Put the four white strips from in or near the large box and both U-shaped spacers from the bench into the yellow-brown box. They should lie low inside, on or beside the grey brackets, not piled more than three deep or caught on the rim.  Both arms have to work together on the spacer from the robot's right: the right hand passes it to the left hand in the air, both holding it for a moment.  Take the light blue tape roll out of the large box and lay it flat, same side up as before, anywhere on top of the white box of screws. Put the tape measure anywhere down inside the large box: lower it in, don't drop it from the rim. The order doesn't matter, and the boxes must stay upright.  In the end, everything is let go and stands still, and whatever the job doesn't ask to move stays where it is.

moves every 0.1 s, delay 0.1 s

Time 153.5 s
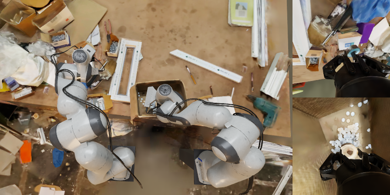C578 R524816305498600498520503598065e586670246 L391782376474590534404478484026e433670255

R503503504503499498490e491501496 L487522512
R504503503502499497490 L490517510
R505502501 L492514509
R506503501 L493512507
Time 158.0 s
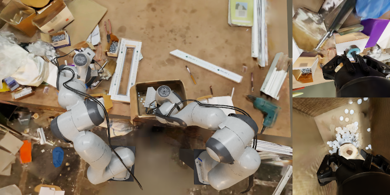C578 R524817307500600500520500598087e582671245 L386796379474590535404478485031e429679263

hold
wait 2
R500485500 L500496500
R500470500 L500492500
R500456500 L500487500
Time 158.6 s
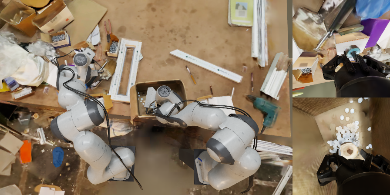C578 R525815307501600500520500598087e583669243 L386796380474590535404478485031e429679263

R499447500 L500482499
R499445499 L500478498
R500460498 L500480496
R501454499 L502470493
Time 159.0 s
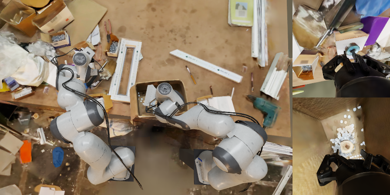C578 R524799307501600501520499598087e587664236 L386792381474589537404478485031e429678261

R502446499 L505460491497500499500
R504433500 L518447483496501498500
R504423502 L530437474496501498500
R509419505 L546438463495502497500
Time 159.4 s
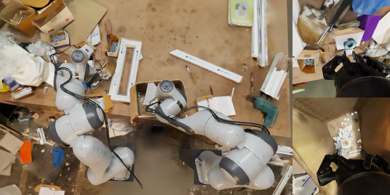C578 R525783306501600500520500598087e592659226 L388781381474589537403478486031e431673256

R515421507 L557443453495502497500
R513446507 L545462457495502497500
R518459509 L536474459496501497500
R521468511 L528482463496501497500
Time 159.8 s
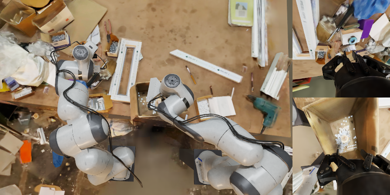C578 R529762306500600501520499598087e597655216 L402766375476590536403479488031e438664247

R526469513 L527485466496501497500
R520476513 L521489472497501498500
R525476515 L526485471497501498500
R530477515 L530482469497501497500
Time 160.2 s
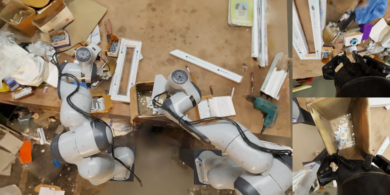C578 R535754307500600500519500598087e600654211 L407763370478591535403480490031e442660240

R525483514 L526485472497500497500
R530484515 L531482469497501498500
R533486515 L534482467497501498500
R539488516 L540482464497501497500
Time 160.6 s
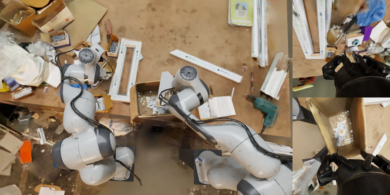C578 R544749310500600500519500598087e603653208 L415758365479591535402481491031e446658235

R544490517 L544481462497501497500
R547494517 L546482460497502497500
R548497516 L546484459497502497500
R548500515 L546487459497502497500
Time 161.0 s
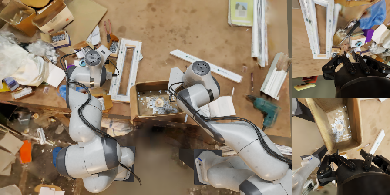C578 R556746313499600500519500598087e605653206 L426754359481592534402483493031e452655227

R548502515 L546489459497501497500
R549502515 L546491459497501497500
R549502515 L546493460497501497500
R550502515 L546495460498501497500
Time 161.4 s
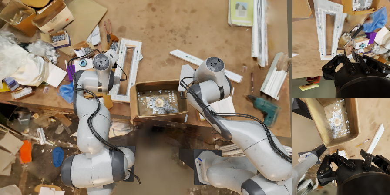C578 R569746317498600499520501598087e607653205 L439752351483593532401483496031e458654219

R551502516 L546496460498500496500
R552502516 L546497460498499496500
R553502516501500497500 L546497460498499496500
R553502516501500497500 L546497461498499496500
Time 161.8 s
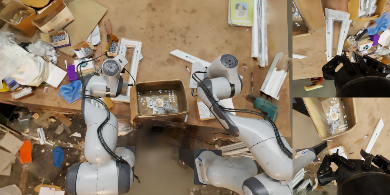C578 R582746320497600499520501598087e609653205 L451751343485594531401485498031e462653211

R554502516501500496500 L546497461499499496500
R554502517501500496500 L545497461499499496500
R554502518501500496500 L545498461499499496500
R554502519501500496500 L545498461498499496505
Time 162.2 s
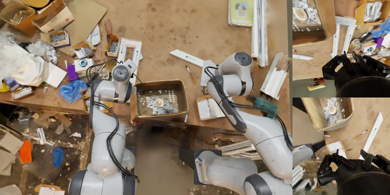C578 R596746322496600500519501598087e610653205 L464751336487594531401486500031e465654204

R555501521501500495500 L545497461498500496505
R542501519500500495500 L532497469499499496500
R539502521500500495500 L529497471499499496500
R536503521500500495500 L527498473499499496500
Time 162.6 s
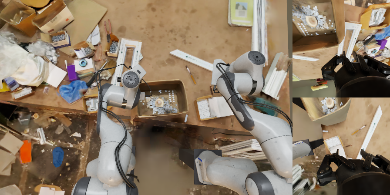C578 R607745324496600500519500598087e611653206 L474751329488595530401487502036e467655197

R537504521500500495500 L528499474498499496500
R531504519499501495500 L523499478498499497500
R529503518499501495500 L520498479499498497500
R527503517499500495500 L518498481499498497500
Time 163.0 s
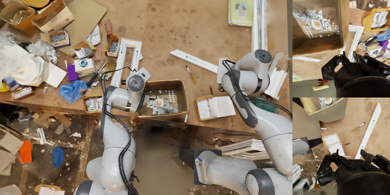C578 R613745325496600501519500598087e612653207 L480751326489595530401488503036e467655194

R526503516499500495500 L517498481499498496500
R526503516499500495500 L517498481499499496500
R525503515499501495500 L516498482499499496500
R524503515499501495500 L515498482499499497500
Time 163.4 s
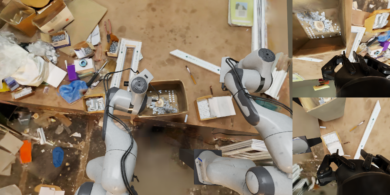C578 R616745327496600501519500598087e612653209 L484751324490595530401488503036e468656193

R524503514499501495500 L514498482498498497500
R523503514499500495500 L514498482498498497500
R521503513499500495500 L512498484499498497500
R518503513499500495500 L510498486499498496500
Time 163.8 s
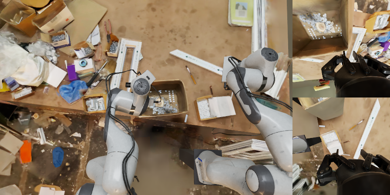C578 R619745327496600501519500598087e612653209 L486751322489595529401488503036e468656191

R516503512499501495500 L508498488499498496500
R515503512499501495500 L507499488499498497500
R515503511499501495500 L506499489499499497500
R515503511499501495500 L506499489499499497500
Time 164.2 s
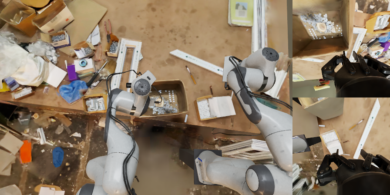C578 R619745328496600501519500598087e612653210 L486751322490595530401488503036e468656191

R515503511499501495500 L506498489499499497500
R514503511499501495500 L506498489499499497500
R514503511499501495500 L506498489499499497500
R512503511499501496500 L506498489499499497500
R510503509499501496500 L506498489499499497500
R509502508499501496500 L505498490499499497500
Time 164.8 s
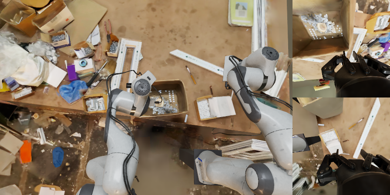C578 R621745329497600501519500598087e612653211 L487751321491595529401489502036e468656190

R509502507499501496500 L503498492
R508502507499501497500 L500499496
R508502507499501497500 L499500498
R508502507499501497500
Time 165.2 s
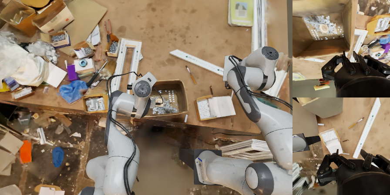C578 R621746329497600501519500598087e612654211 L488750319491595529400490502036e468657188

R508502507499501497500
R508502507499501497500
R508502507499501497500
R507502506499501497500
R504501505
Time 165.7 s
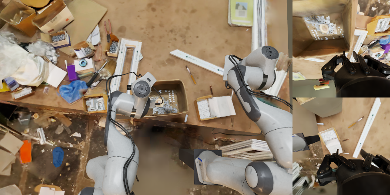C578 R623746330499600500519500598087e612654212 L488751319492595529400491501036e467657188

R501500503
hold
hold
hold
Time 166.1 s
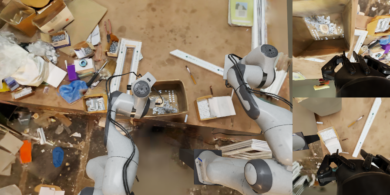C578 R623746331500600500519500598087e612654214 L488751319492595529400491501036e467657188

hold
hold
hold
hold
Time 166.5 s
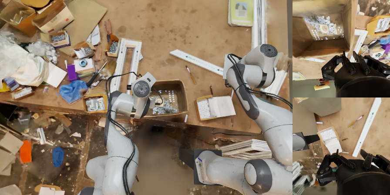C578 R623746331500600500520500598087e612654214 L488751319492596529400491502036e467657188

hold
R512500501 L512500494
R523499504 L525500486499501499500
R521499504 L536499480
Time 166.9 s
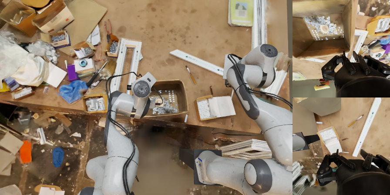C578 R625746331501600500521500598087e612654214 L490751318493596528400492503036e467657188

R515500504 L542498476500501499500
R507501503 L543497474
R502502503 L542495473501499500500
R501502502 L541495473501499500500
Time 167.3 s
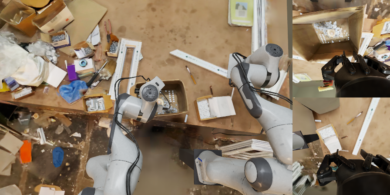C578 R629746331501600500521500598087e612654215 L503752311496596526400494506036e466657185

L540495474501499499500
L540495475
L540495475500498499500
L541495475500498499500
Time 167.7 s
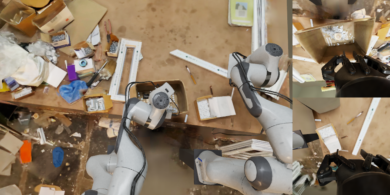C578 R629746332501600500520500598087e612654215 L515752303498597526400495508036e466658182

L542494476500499499500
R498499500 L543494476
R497500500 L543495476500499499500
R497500500 L544495476
